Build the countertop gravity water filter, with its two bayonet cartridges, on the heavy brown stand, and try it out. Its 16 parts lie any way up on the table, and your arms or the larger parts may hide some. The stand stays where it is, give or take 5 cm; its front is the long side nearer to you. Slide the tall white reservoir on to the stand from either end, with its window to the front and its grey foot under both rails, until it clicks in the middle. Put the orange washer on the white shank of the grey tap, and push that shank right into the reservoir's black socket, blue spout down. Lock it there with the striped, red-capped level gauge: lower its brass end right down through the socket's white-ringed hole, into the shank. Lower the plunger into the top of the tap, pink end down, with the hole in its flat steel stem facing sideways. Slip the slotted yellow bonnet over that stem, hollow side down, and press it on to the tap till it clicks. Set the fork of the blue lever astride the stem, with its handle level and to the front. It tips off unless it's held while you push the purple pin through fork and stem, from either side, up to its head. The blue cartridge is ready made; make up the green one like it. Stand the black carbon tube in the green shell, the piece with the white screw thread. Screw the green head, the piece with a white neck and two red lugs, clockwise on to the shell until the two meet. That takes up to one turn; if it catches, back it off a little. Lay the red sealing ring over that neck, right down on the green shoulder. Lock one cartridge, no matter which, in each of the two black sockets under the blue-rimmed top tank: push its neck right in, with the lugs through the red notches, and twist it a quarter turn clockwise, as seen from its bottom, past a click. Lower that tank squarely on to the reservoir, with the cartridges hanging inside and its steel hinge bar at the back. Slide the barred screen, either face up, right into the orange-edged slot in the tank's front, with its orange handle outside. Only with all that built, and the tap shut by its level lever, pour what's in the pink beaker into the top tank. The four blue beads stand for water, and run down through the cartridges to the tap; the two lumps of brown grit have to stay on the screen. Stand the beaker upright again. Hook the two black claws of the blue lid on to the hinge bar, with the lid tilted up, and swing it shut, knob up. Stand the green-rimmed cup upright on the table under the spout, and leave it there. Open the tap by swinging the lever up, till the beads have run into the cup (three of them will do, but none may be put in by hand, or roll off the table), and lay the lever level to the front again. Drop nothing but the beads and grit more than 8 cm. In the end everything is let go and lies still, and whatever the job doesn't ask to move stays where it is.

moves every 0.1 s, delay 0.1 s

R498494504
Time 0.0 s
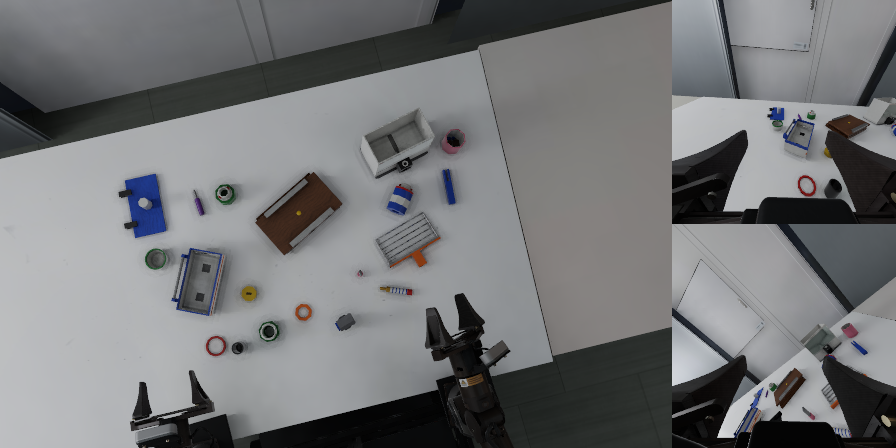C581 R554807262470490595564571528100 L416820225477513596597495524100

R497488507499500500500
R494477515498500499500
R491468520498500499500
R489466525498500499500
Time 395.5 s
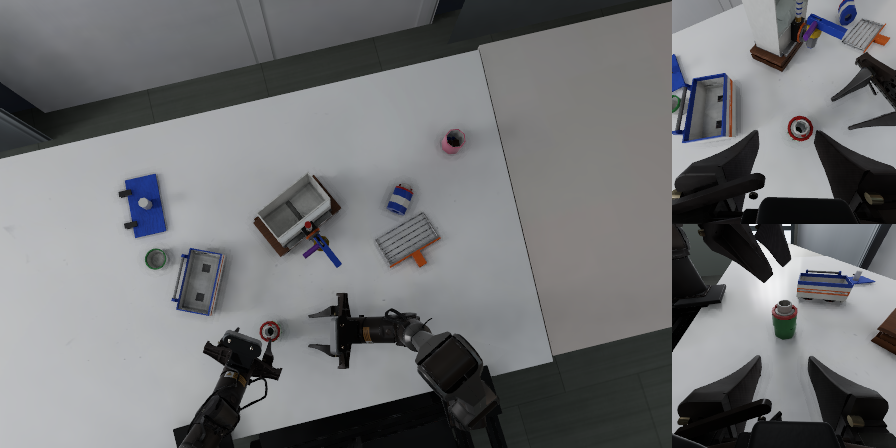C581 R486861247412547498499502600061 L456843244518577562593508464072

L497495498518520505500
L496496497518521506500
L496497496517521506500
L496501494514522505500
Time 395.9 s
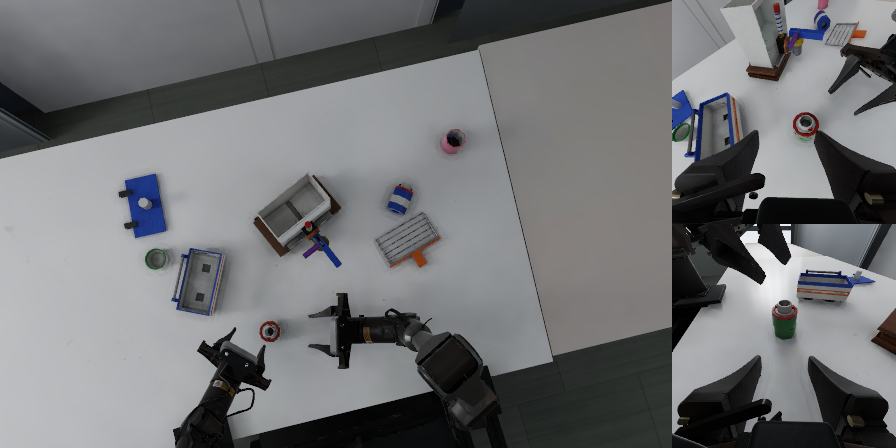C581 R486861247412547498499502600061 L453844243527566570583521448072

L497505491512524504500
L499513489506524499500
L500519489500524494500
L504520491495522489500
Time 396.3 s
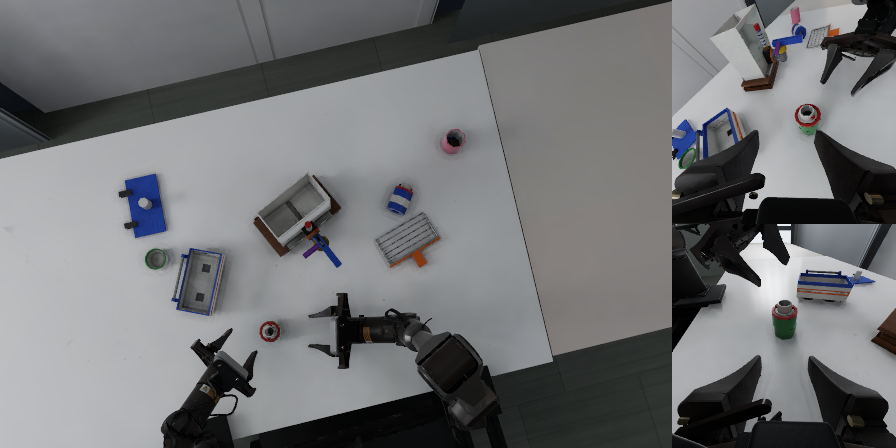C581 R486861247412547498499502600061 L450847241541559569568530433072

L507519492493520485500
L508515497493517483500
L507512501493514484500
L505507502496510488500
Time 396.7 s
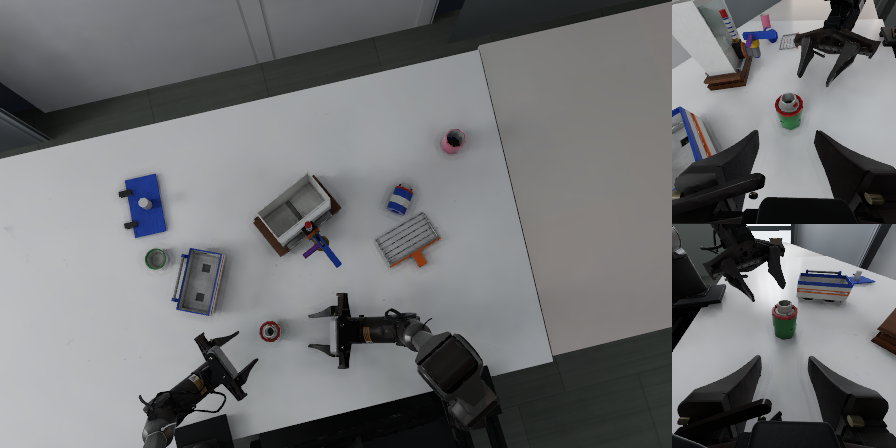C581 R486861247412547498499502600061 L451855238563557552557511419072

L506505503498507492500
L507504504499505495500
L507504505500504496500
L507503505500503497500
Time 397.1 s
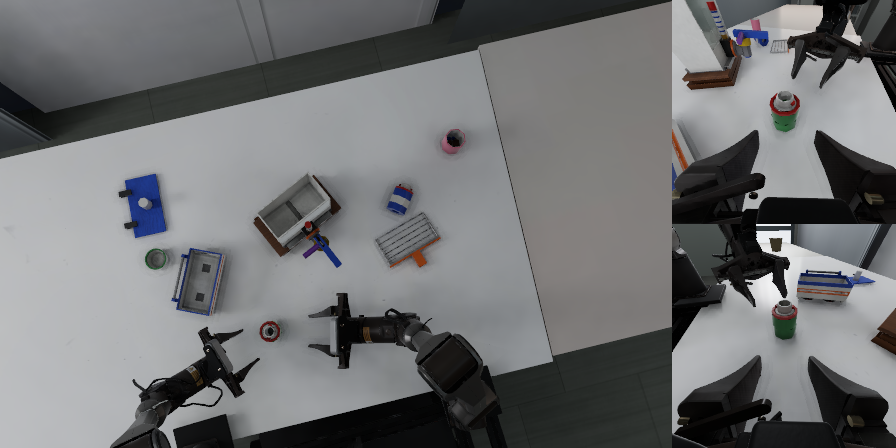C581 R486861247412547498499502600061 L453858239571554545552502415072

L507502506500503497500
L507502507500502497500
L506501506501502497500
L504499505
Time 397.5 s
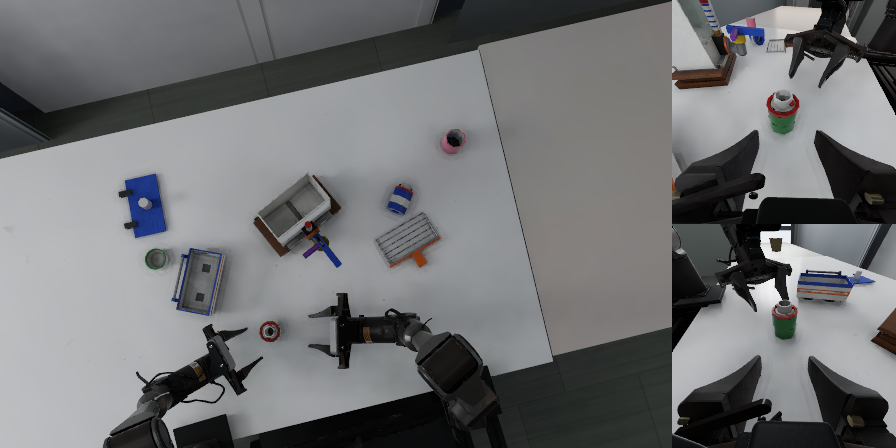C581 R486861247412547498499502600061 L455860239574553542550500413072

L502498504
L502497504
L502497504
L502497504
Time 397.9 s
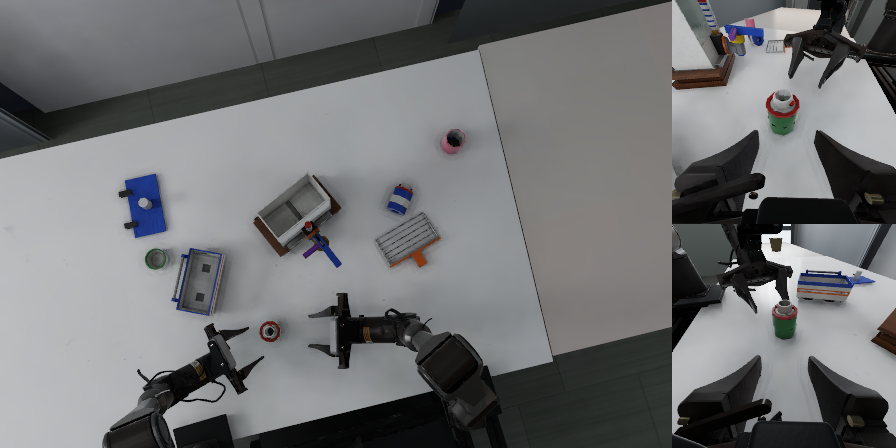C581 R486861247412547498499502600061 L455860240574552542549499413072

L501497503
L501497503
L501497503
L501497503
L501497503
L501497503
L501498502
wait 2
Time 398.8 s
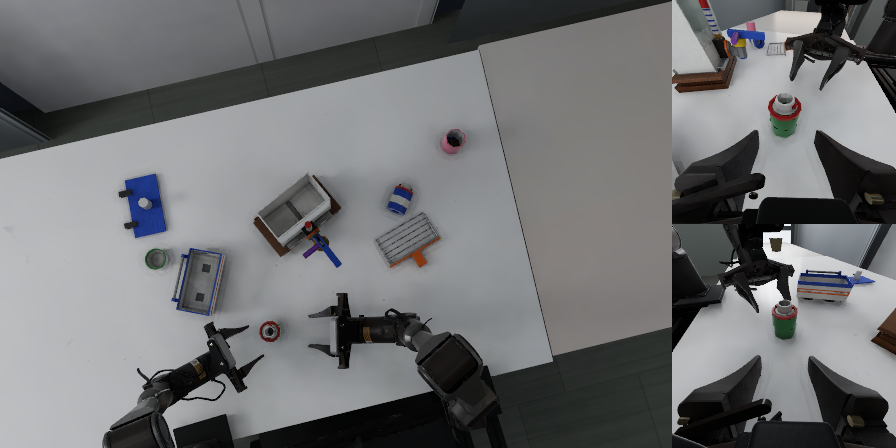C581 R486861247412547498499502600061 L455860240575551542549500413072

hold
L508504506
L514507511500502499500
L515509514
L509506511
L508505508
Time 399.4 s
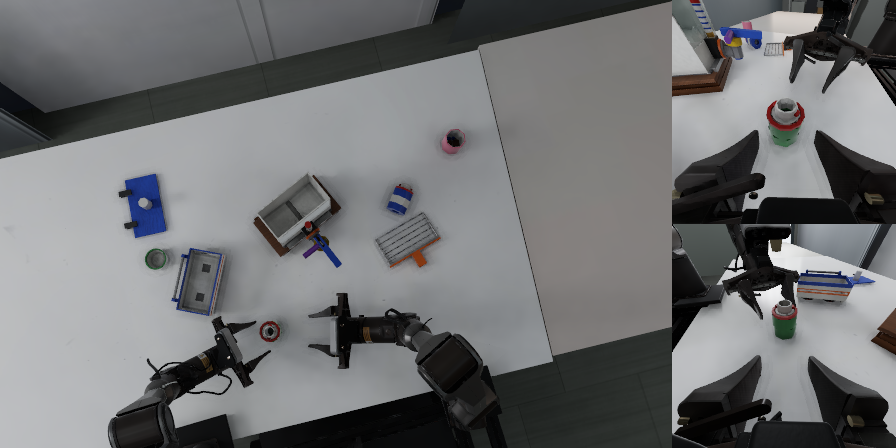C581 R486861247412547498499502600061 L459862243576550541547499412072

L508506506
L508506506
L507506506
L503504504
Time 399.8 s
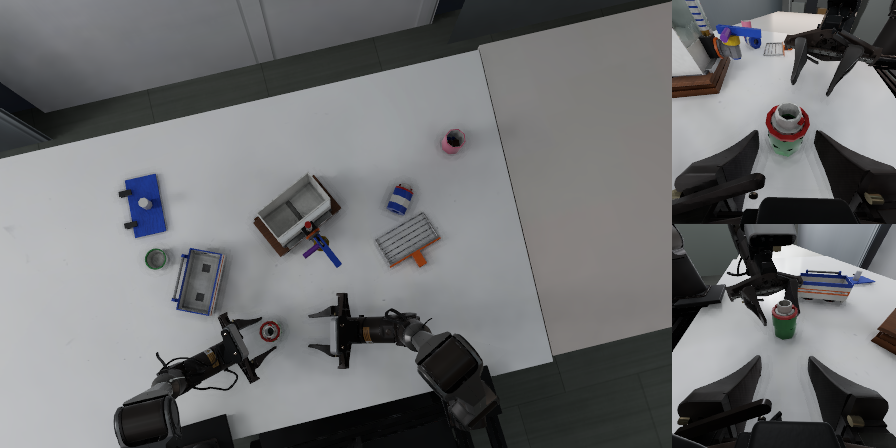C581 R486861247412547498499502600061 L462863245577550540547499412072

L503504503
L504505503
L506505504
L505505504
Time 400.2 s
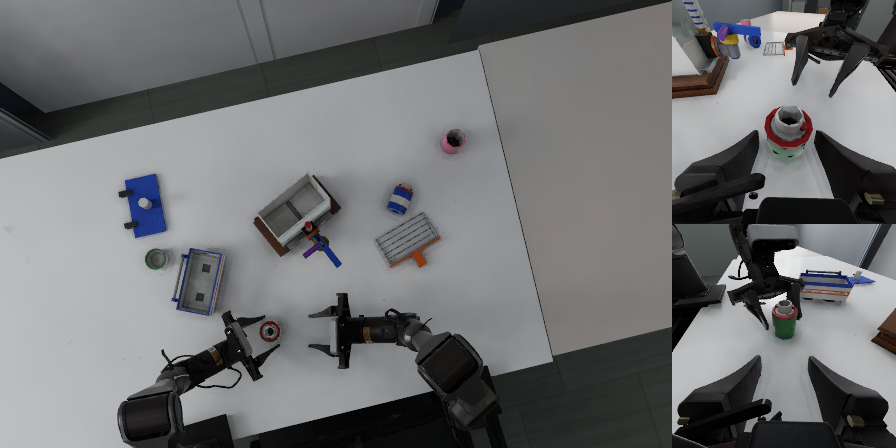C581 R486861247412547498499502600061 L464865246577550541547499412072

L502503503
L500502502
L499502501
hold
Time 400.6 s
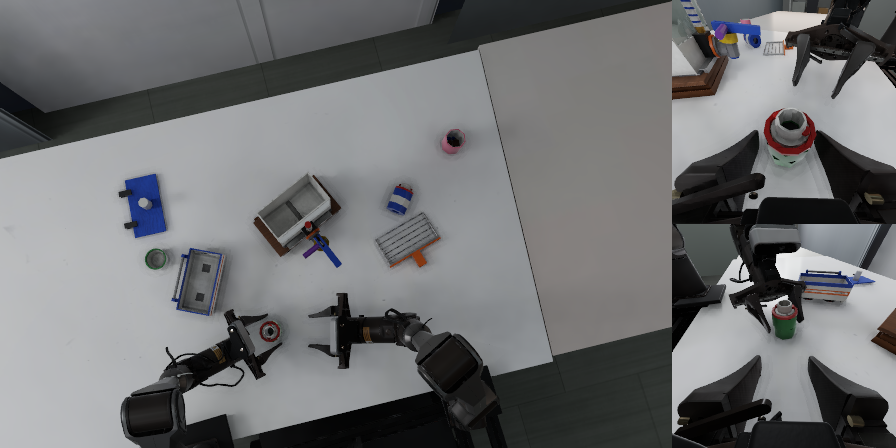C581 R486861247412547498499502600061 L465865247576550541547499412072

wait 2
L499501501500500501492
L499501501500500501492
L500501500500500501484
L500501499500500501484
L499501499499500501484
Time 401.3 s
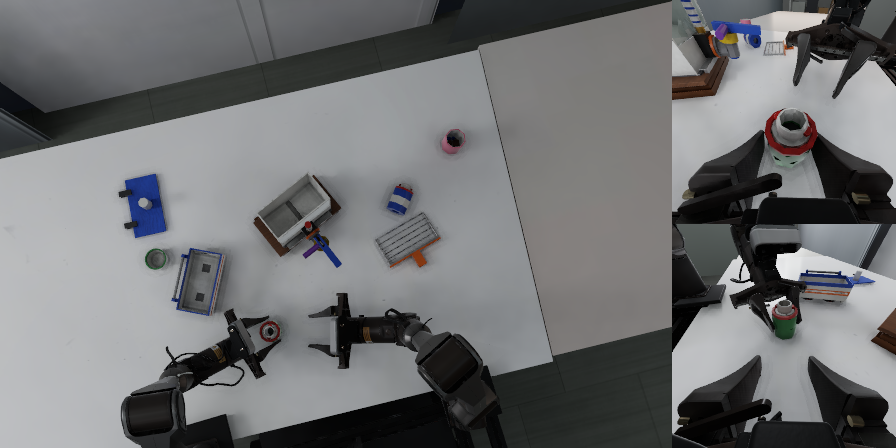C581 R486861247412547498499502600061 L465865247576550541547500412055

L499501500499500501484
L499501500499500501484
L499501499500500501492
L499501499500500501492
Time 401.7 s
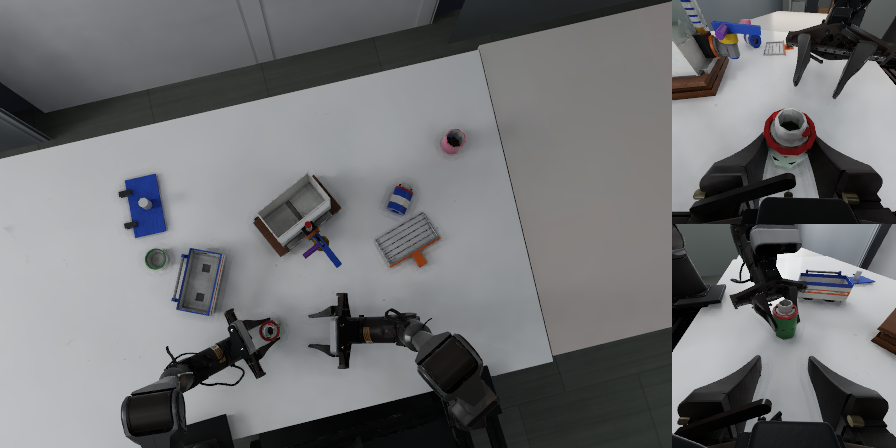C581 R486861247412547498499502600061 L465865247576550541547500412048

L499501499499500501492
hold
hold
hold
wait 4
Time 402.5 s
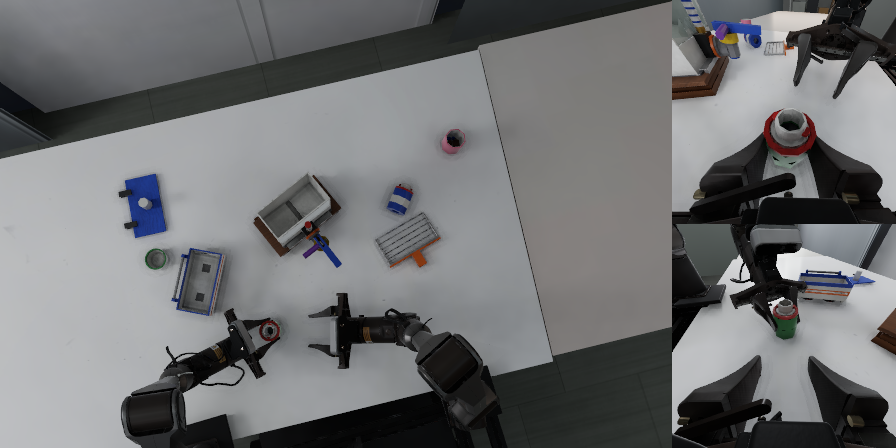C581 R486861247412547498499502600061 L465865247576550541548499412048

hold
hold
hold
L500495499
L500488499
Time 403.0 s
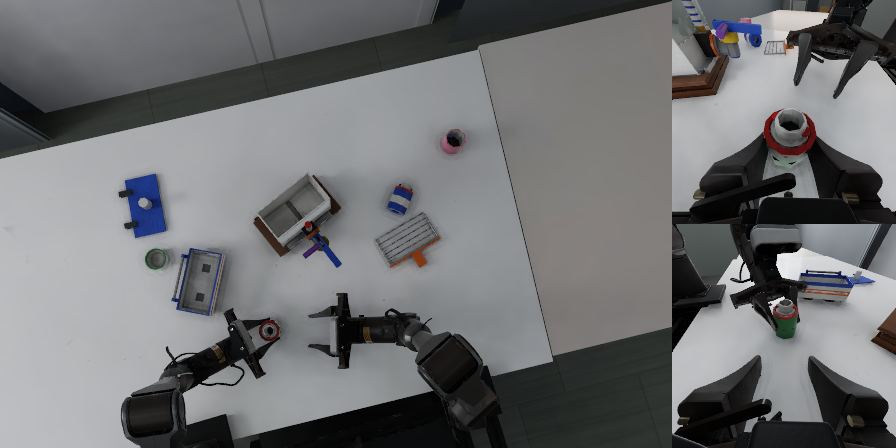C581 R486861247412547498499502600061 L465865247576551541548499412048

L500474500502499501490
L502461500504497501490
L503469499503498500490
L505470498505494502490
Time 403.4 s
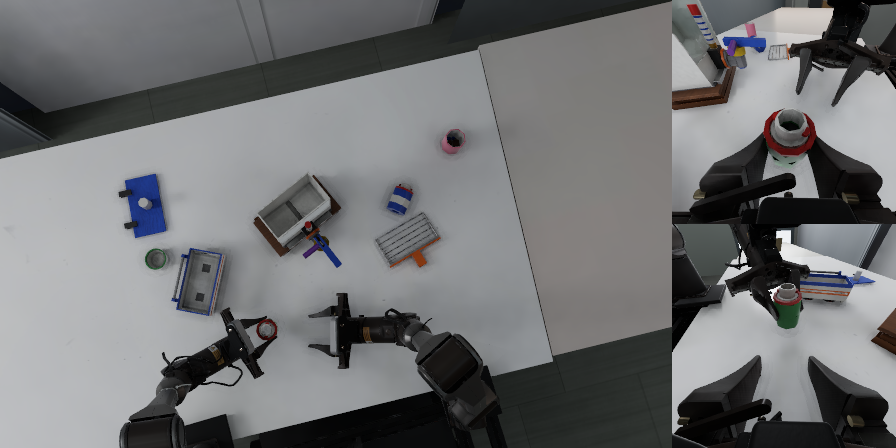C581 R486861247412547498499502600061 L464857249573552544549504413048

L506468498509490505490
L507460500512487504490
L506456504512485501490
L505463504510487499490
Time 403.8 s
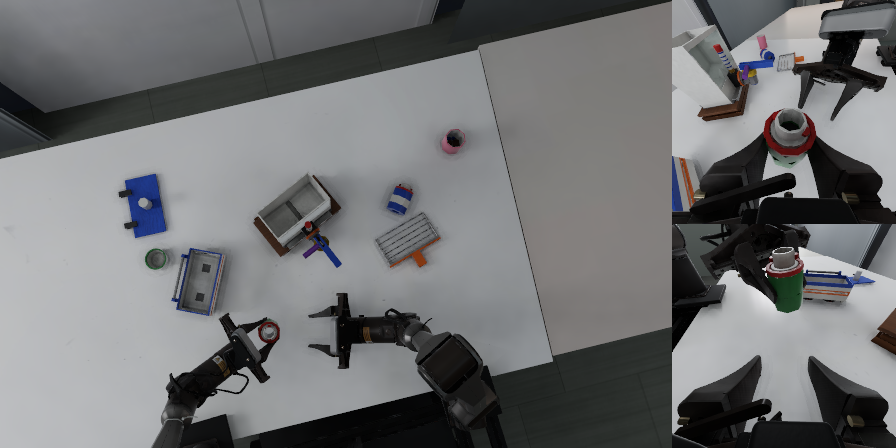C581 R486861247412547498499502600061 L466847248565552556556518419048

L506463504507488496490
L507461504506487493490
L508458504505487491490
L508455506503487488490
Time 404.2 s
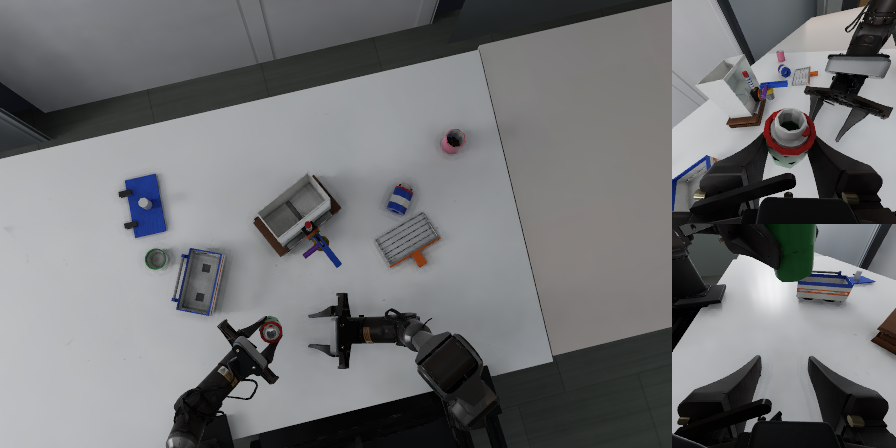C581 R486861247412547498499502600061 L468835249557546569566524429048

L508452508502487486490
L508455508501489486490
L509455507498489484490
L510453507496489482490
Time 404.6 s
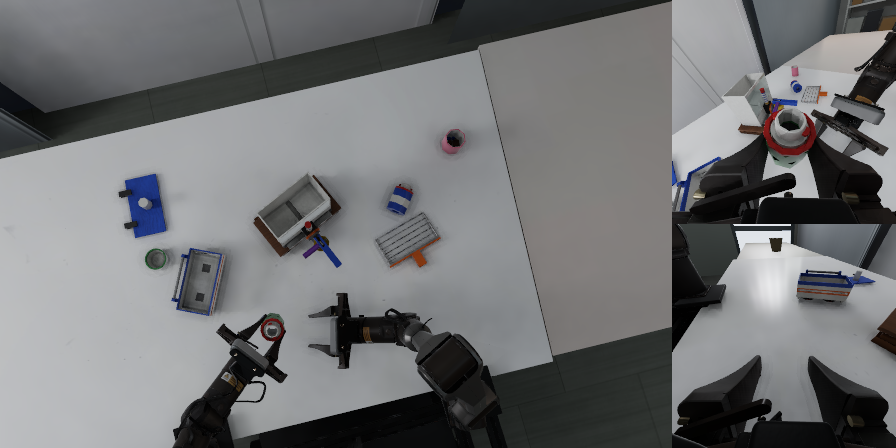C581 R486861247412547498499502600061 L470822251551539577578517440048

L508463505497492485490
L508463505495493484490
L509461505493492483490
R502492500500504502500 L510456505491492480490
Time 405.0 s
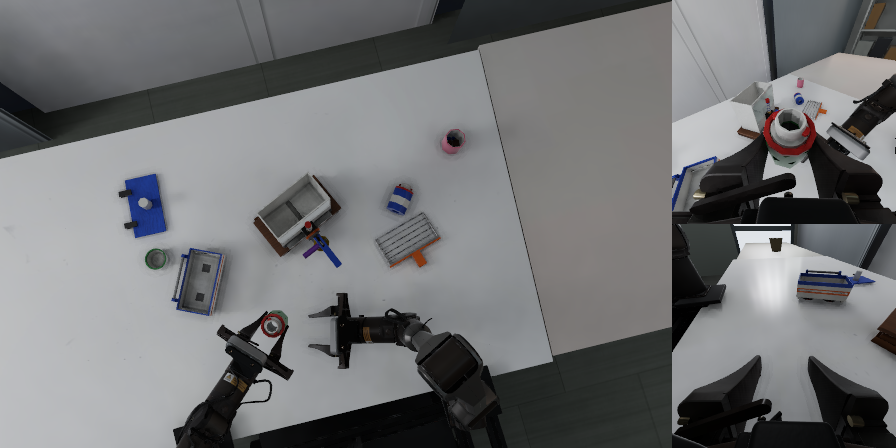C581 R486861247412547498499502600061 L472812253548537580586501448048

R504485501500507504500 L511455505491493480490
R508465500503511509500 L510457504489494479490
R511449500506513513500 L510458504488495479490
R512439500509513517500 L511460503488497480490
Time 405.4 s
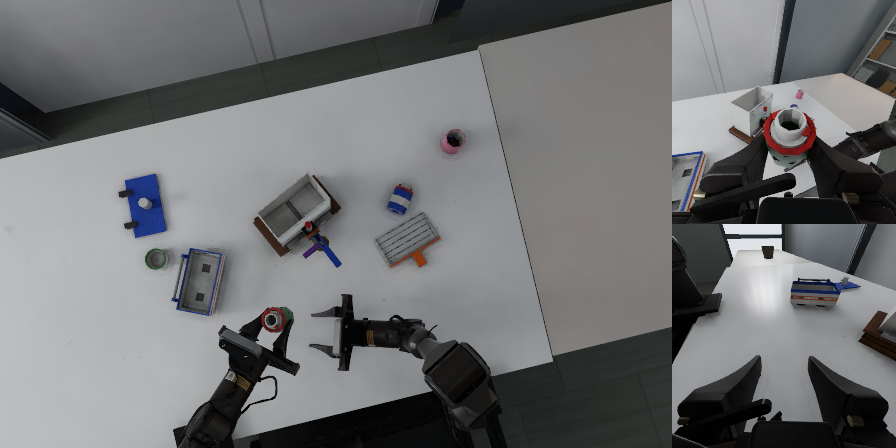C581 R488855247410543506507501600061 L475799255546537581589477460048

R513437500510512518500 L511461503488498480490
R513437500510511518500 L510464505488498481490
R513438500510510519500 L509466507487497482490
R512444501509508518500 L508469507488498484490
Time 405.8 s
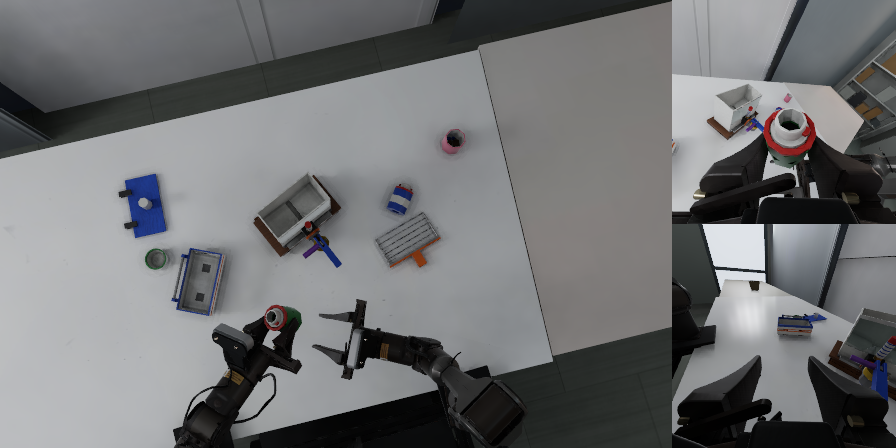C581 R491834247405522522521493597061 L479788255552539576582452468048

R510449501508507516500 L507472506489498484490
R509457500507506513500 L506476506491498486490
R508459500506505513500 L506477506491499486490
R508459501506505514500 L506477506491500486490
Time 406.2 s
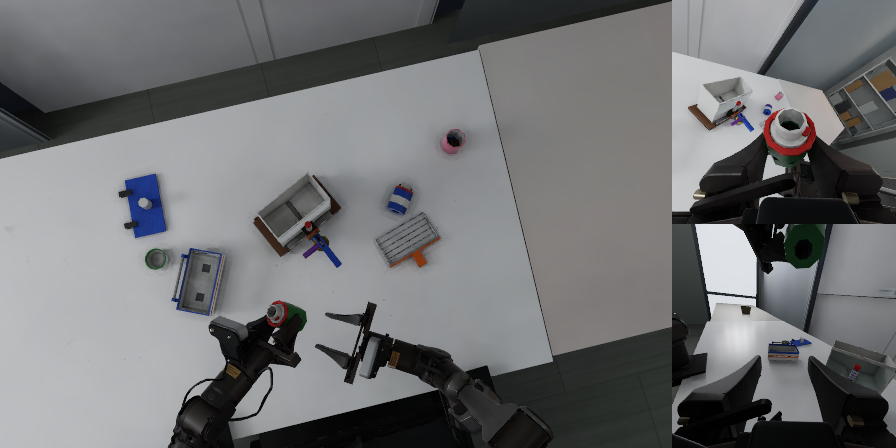C581 R494817248405502531530489595061 L481780256557541571574436478048

R508461501505505514500 L505478506491500487490
R507458501505504514500 L505478506492501488490
R507455502505504515500 L505479506491501488490
R506454502505504515500 L505480506491501487490
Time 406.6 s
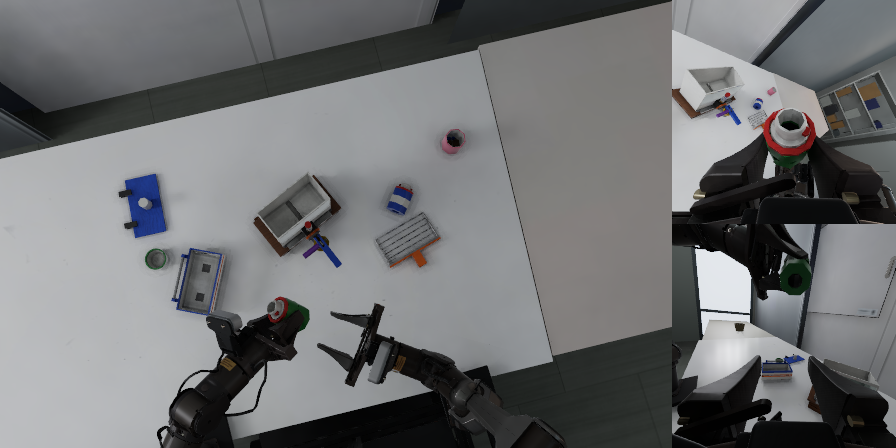C581 R496805248407487535537490592061 L483774257563541566564425486048

R504452502505504516500 L504483505491501487490
R503451503504504516500 L504485505490502487490
R503452504504504516500 L503486504491502488490
R501456505503503515500 L502489504494501491490
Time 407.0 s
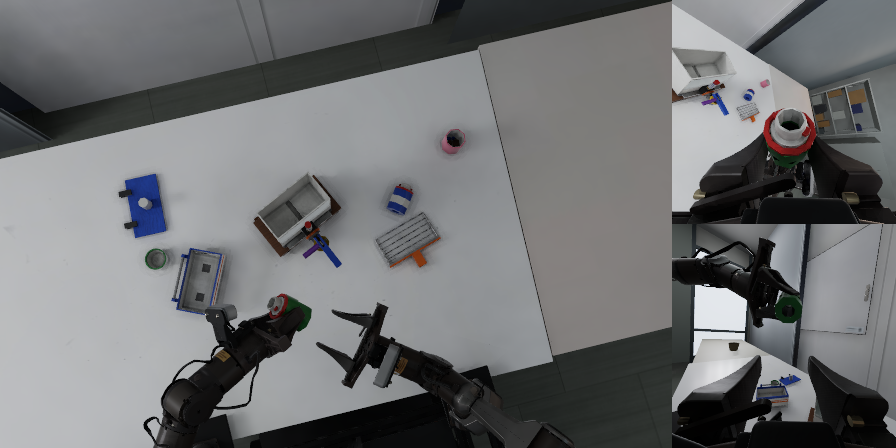C581 R496790249412471538542493591061 L484770257569541560554416495048

R499462505502502513500 L501492504498500495490
R497469504501502510500 L501494505500499497490
R497477504501502508500 L500494505
R498487504500501504500 L500494505
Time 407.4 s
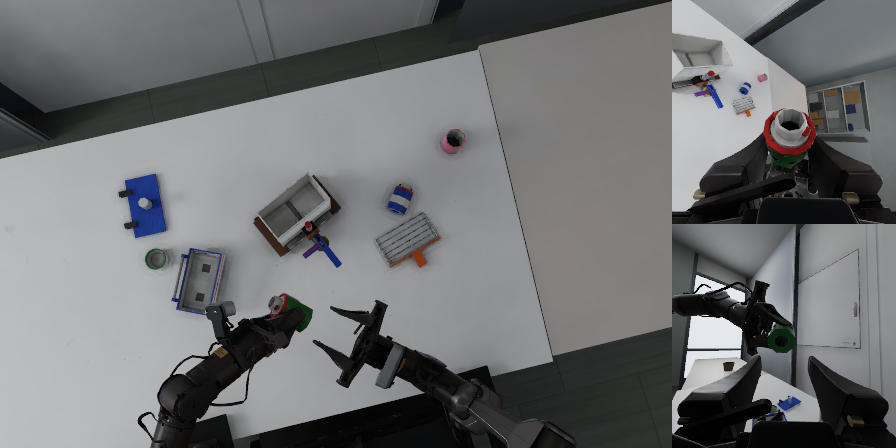C581 R495778251418458539544497590061 L484770257571541557550414499048

R496491504500501503500 L500494505
R494492504 L500494505
R493493505 L500494505
R493493505500501501500 L500494505
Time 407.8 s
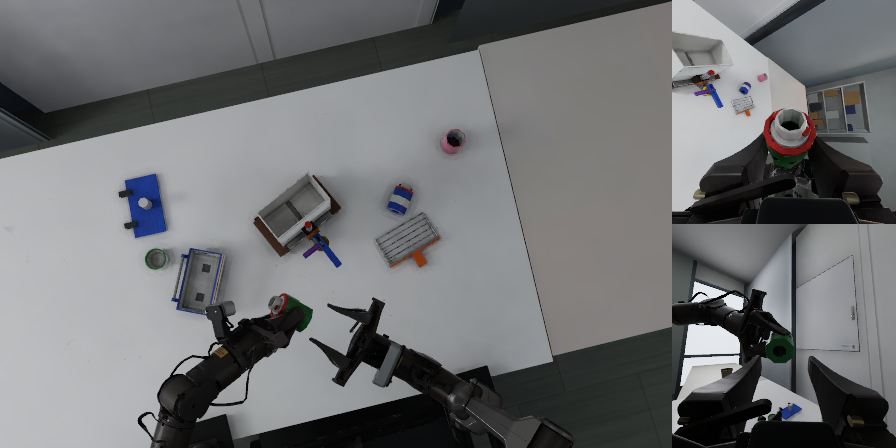C581 R494775252420455540545499589061 L484769257571541557550413499048

R492495504500501501500 L500495505
R492496504 L499496504
R494496504500501501500 L499497503
R496497503 L499497503
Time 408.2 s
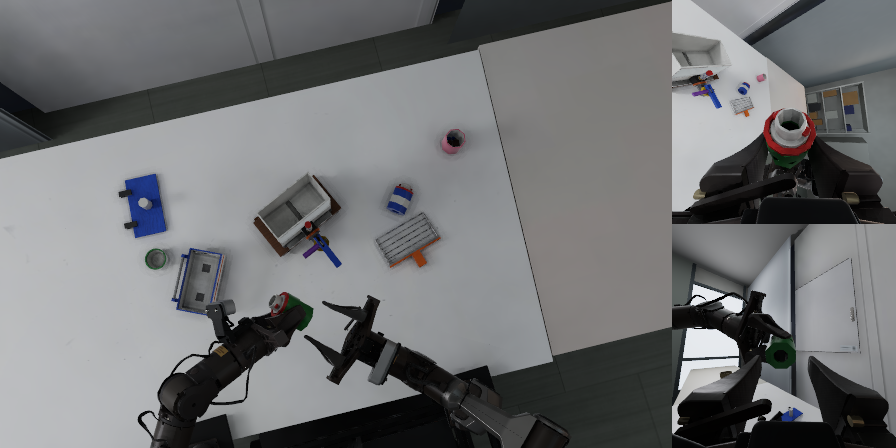C581 R492773253421453540545500589061 L485769258572540557549413499048

R498499502 L499498503
L499498503
L499498503
L499498503
L499498503
L499498503
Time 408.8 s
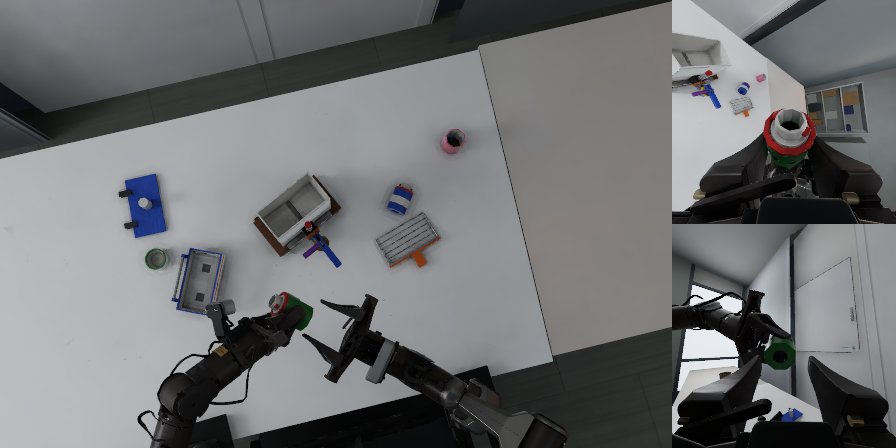C581 R491773253421453540545501589061 L485769258572540557549413499048

L499498502
L499498502
L499498502
L499498502
L499498502
L499498502
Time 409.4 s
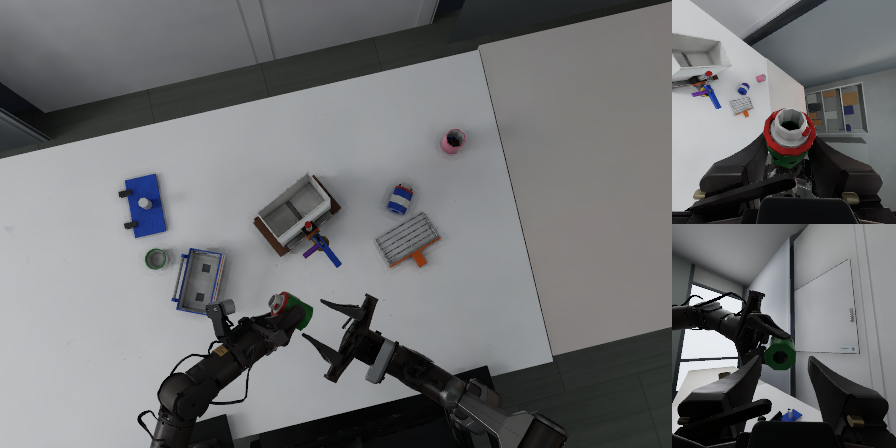C581 R491772253422453541546500589061 L484769258572540557549413499048

hold
hold
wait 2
R493498501
R488496502
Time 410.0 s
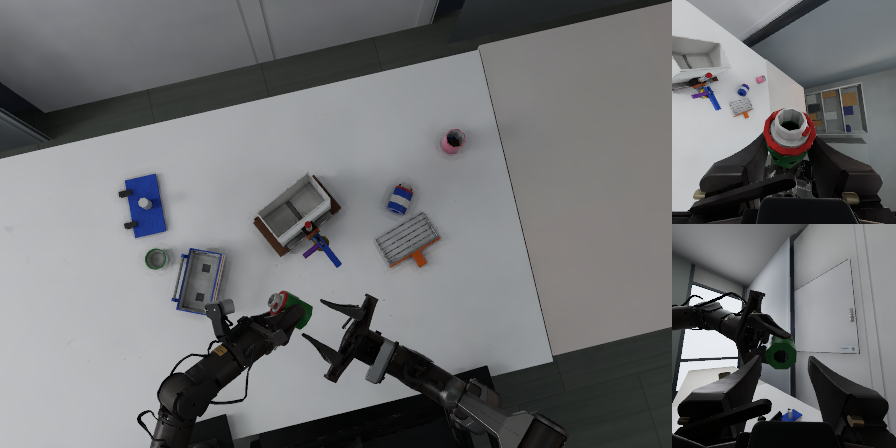C581 R491772253422453540546500589061 L484768258571539558549413499048

R486496502
R489497503
R491498504
R492498504
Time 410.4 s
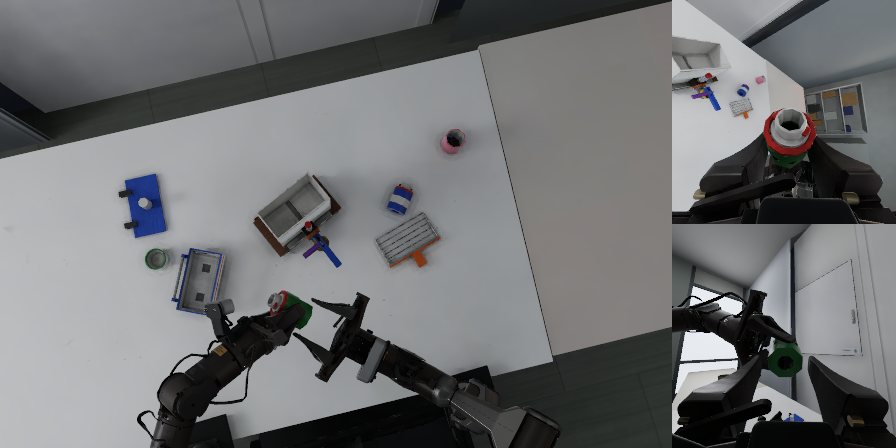C581 R487770254422452540546500589061 L484768258571539558549413498048

R493499504
R492500504
R492500504
R494501503
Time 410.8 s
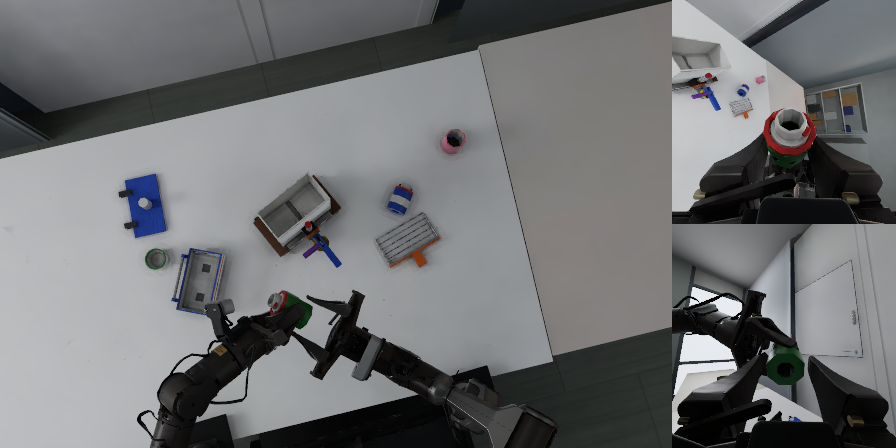C581 R485769255422451540546500589061 L484768258571539558549413498048

R496502502
R498503502
R498503501
R499503501
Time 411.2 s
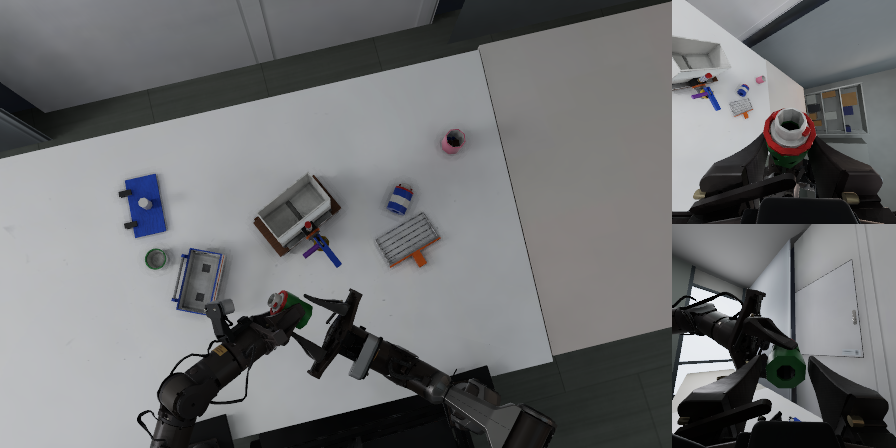C581 R484768255422451540546500589061 L484768258571539558549413498048

R499504501
R499504501
R499503501
R499503501
R499503501
R499503501
R499503501
R499503501
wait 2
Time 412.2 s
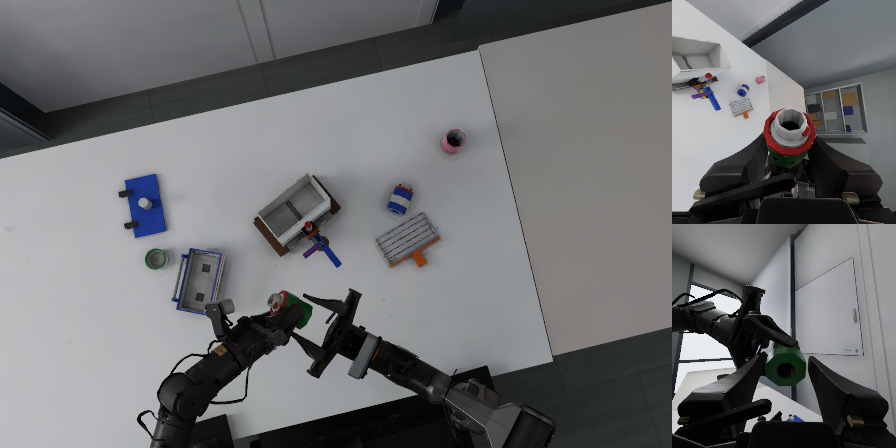C581 R484769256422453540546500589061 L484768258571539558549413498048

hold
R500501500500500499460
R500501500500500499460
R500500500500500500460
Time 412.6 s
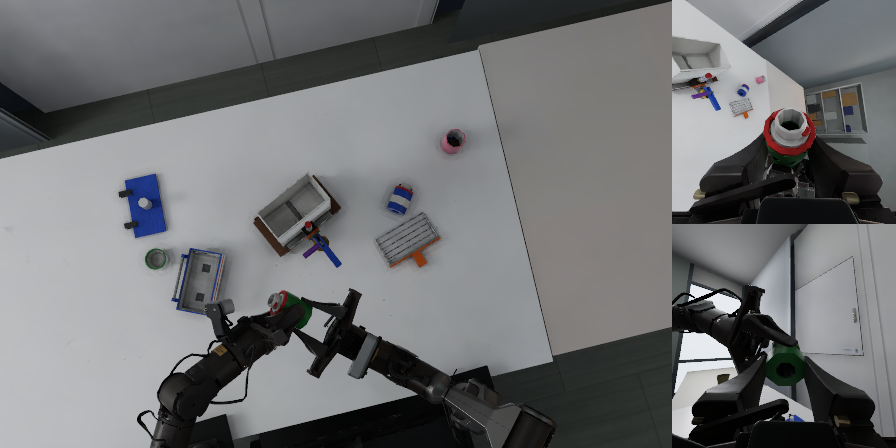C581 R484769256422453541546500589046 L484768258571539558549413499048

R500500500500500500460
R500500500500500500460
R500500499500500500460
hold
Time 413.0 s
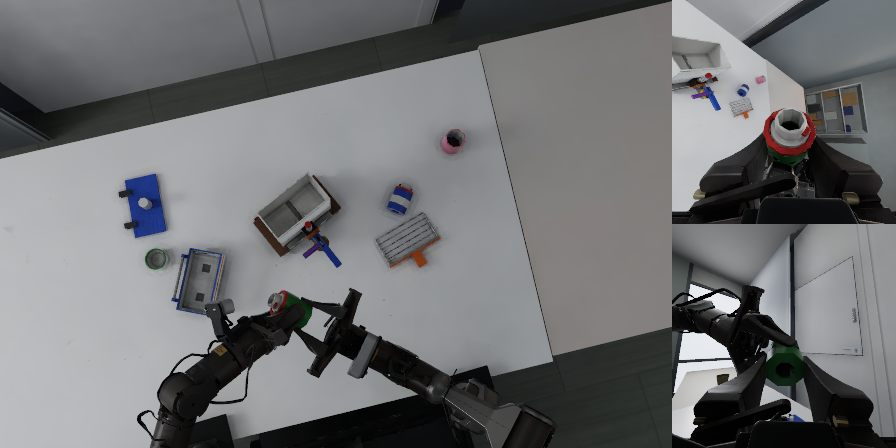C581 R484769256422453541546500589045 L484768258571539558549413499048

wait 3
L500500500500500500514
L500500500500500500512
L500500500500500500507
L500502499
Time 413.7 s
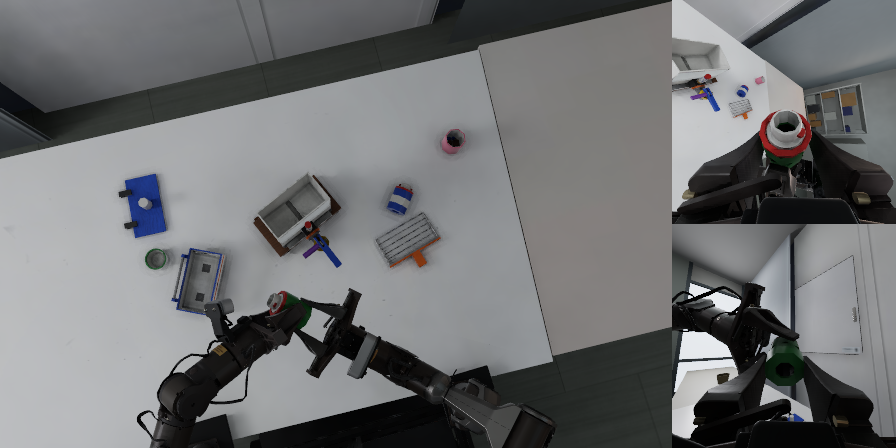C581 R484770256421454541546500589045 L484768259571539559549413498059

L500502499
L500502499
L496500495
L491497492
L482492483
L475488473
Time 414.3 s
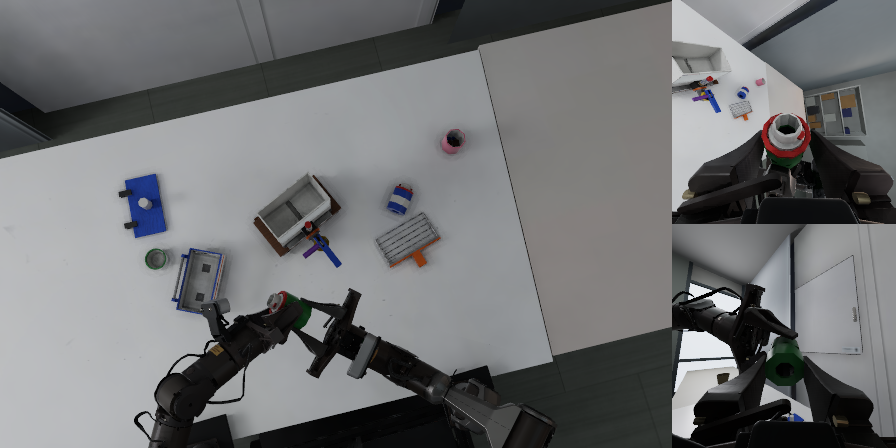C581 R484770256421454541546500589045 L482767259570538560548412499059

L477488471
R501499500504501498490 L473493478503497504500
R501500500507503497490 L468498486507491506500
R502500499512506494490 L462506491510486509500
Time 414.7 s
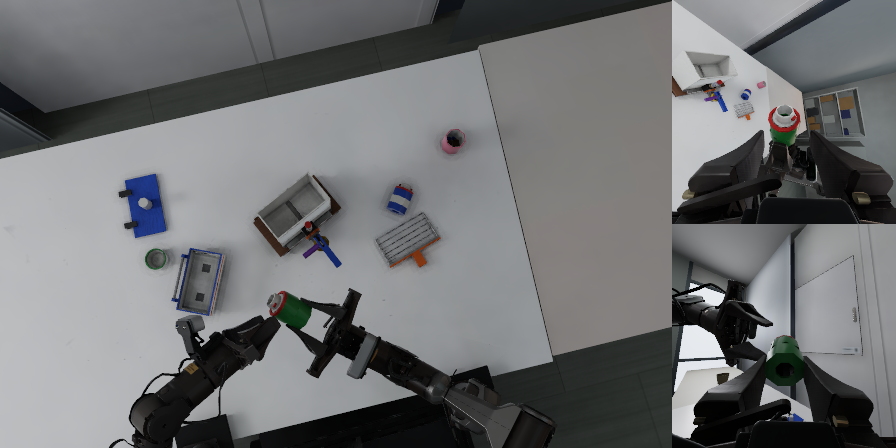C581 R483770256421454541546499589045 L473762253568537563549413498059

R504500498517508492490 L459514495510483511500
R505500498520510491490 L458520498510482512500
R507499497521510491490 L457522498510483513500
R508498496521510491490 L458526498509484515500
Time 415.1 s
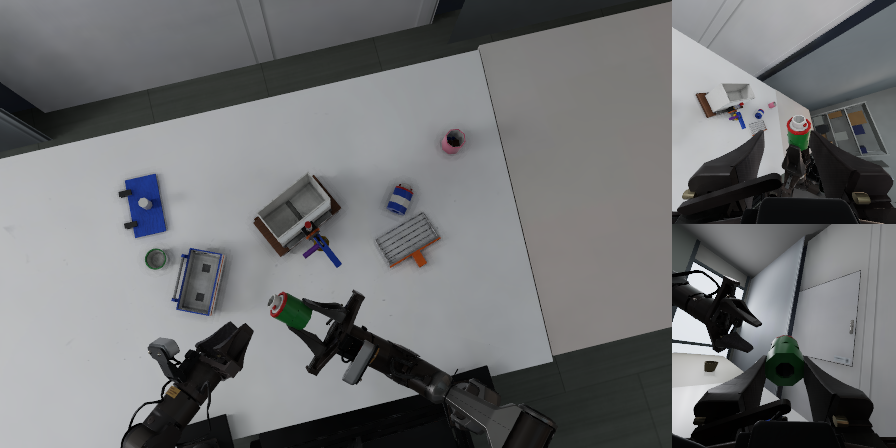C581 R484771256420454539552480583045 L460764251552534578558419497059

R509497496521510491490 L459528498509484516500
R507497496515507494490 L472522498505489512500
R507498497515507494490 L473523498505490513500
R507499497516508494490 L470526497506489515500
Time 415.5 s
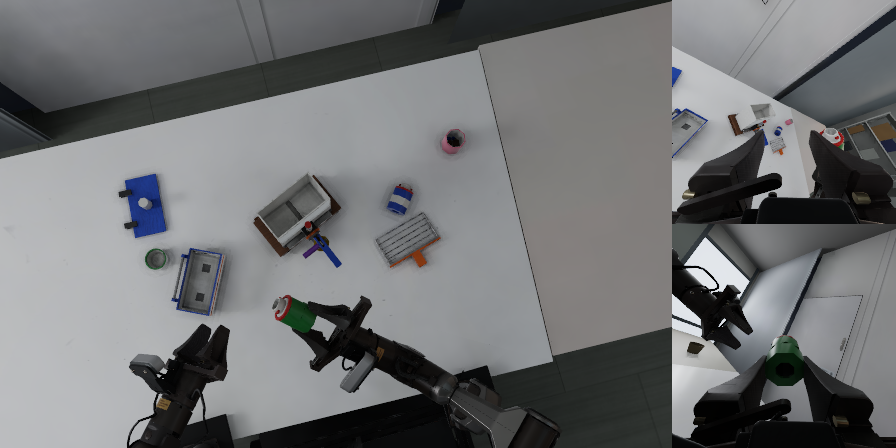C581 R486771254419454537556458571045 L449771250534532588569428499059

R506499498513506495490 L476523498505491512500
R507498497514507495490 L474525498505492514540
R508498496516507494490 L472529497505491516540
R507498497514506495490 L478525497503493514526
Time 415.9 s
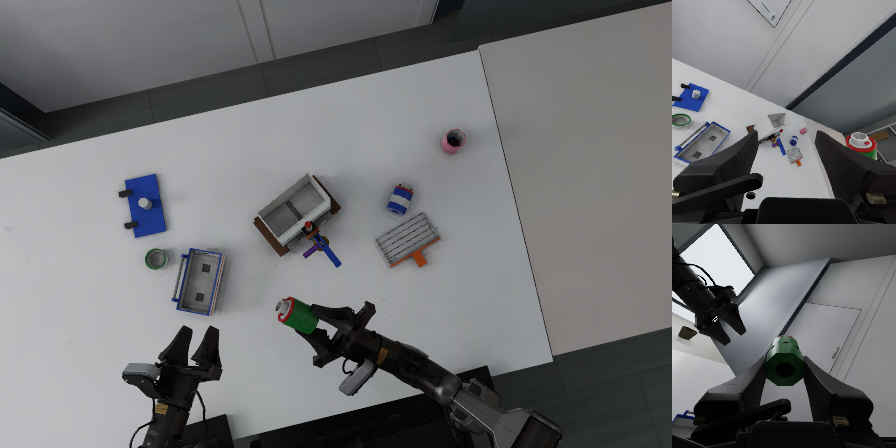C581 R488771254419455536558445560045 L440778250521530593578438502083

R507498497515507495490 L477527497503493514507
R508498497516508494490 L475531496504493517500
R508498497513507496490 L480526497503494514500
R508498497514507495490 L479528497502494515500
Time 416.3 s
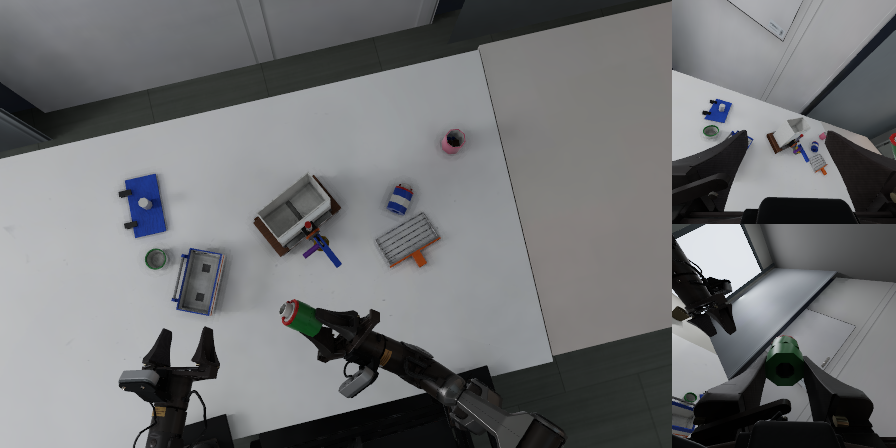C581 R489771253418455535557431545045 L433786249509528596587451506099

R508499497515507494490 L477531496502494517500
R507498498513506495490 L481527496502495515500
R507499497514507495490 L481530496501496517500
R507500497515507494490 L479533496500495518500
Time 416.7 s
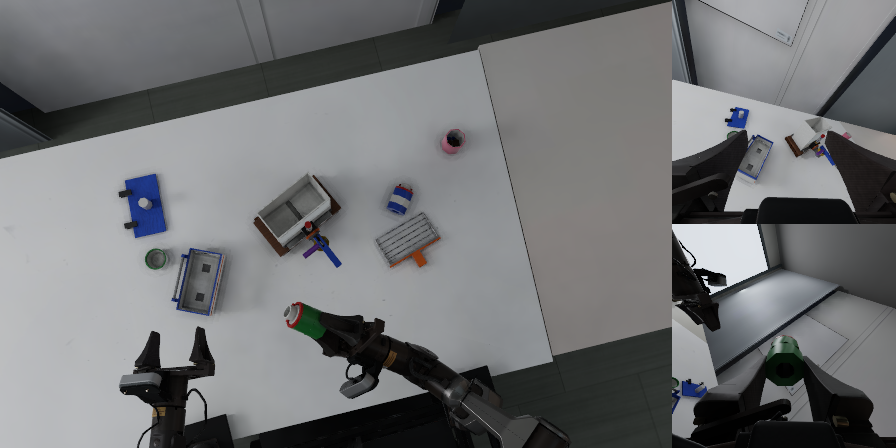C581 R491771252417455533555422530045 L426794249499526597593466510099

R507499498513506496490 L482528497500496515500
R507499497514507496490 L482531497499497516500
R508499496515507495490 L481534496498498518500
R507498497513507496490 L484531496497498516500
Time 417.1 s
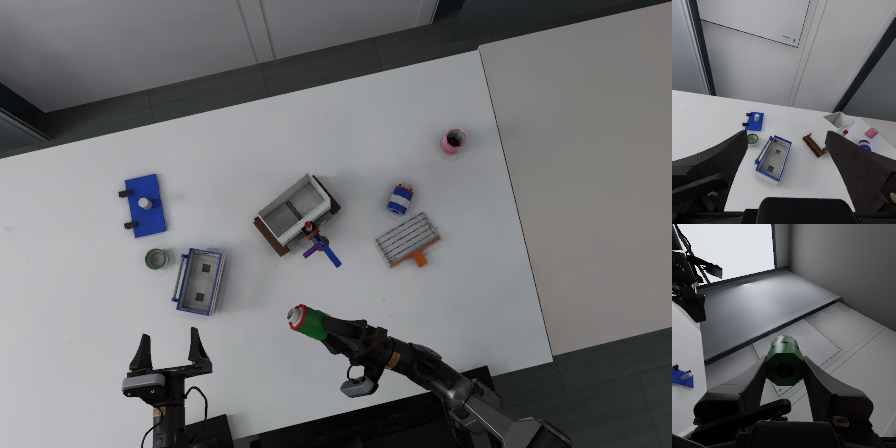C581 R493772251417455532551415514045 L420803248489524597597482515099

R507498497513507496490 L484535497495500515500
R507499498514507495490 L483540498493500515500
R507499498513507495490 L485539497493501513500
R507499498513507495490 L488542497492503511500
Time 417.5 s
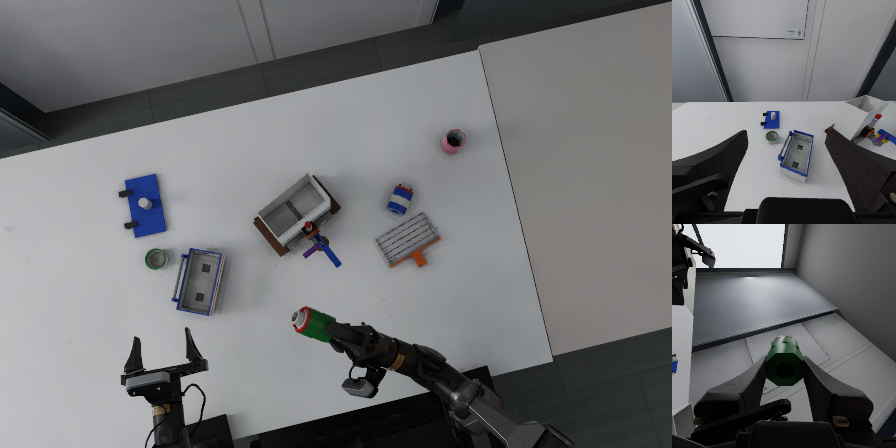C581 R495772250417455532547412497045 L414813247481525595598502519099

R506500497514507495490 L490544497490504510500
R506501498514507495490 L491547497489504509500
R506501498514507495490 L493549497488505506500
R507499498514507496490 L495550497488507504500
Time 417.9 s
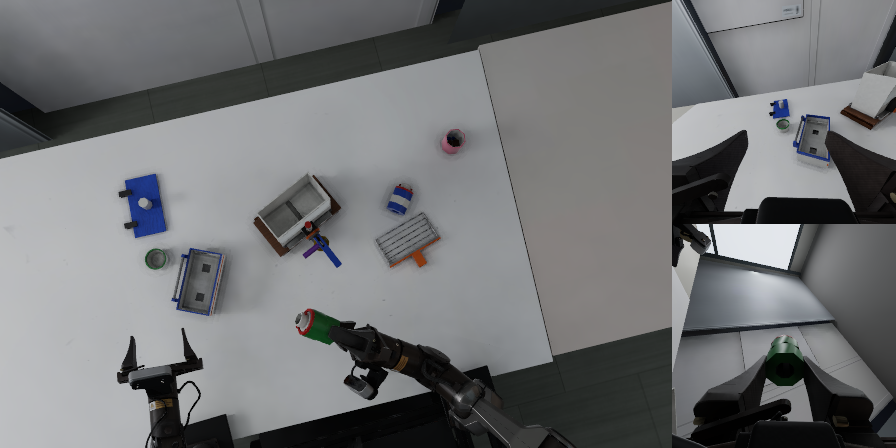C581 R496772249416455531540411480045 L409825246479532593597516516099

R507499497514507496490 L498550497487508502500
R506498498510505497490 L502536497491507501500
R506499498511505497490 L507536497492508497500
R506499498512506496490 L510541497491510493500
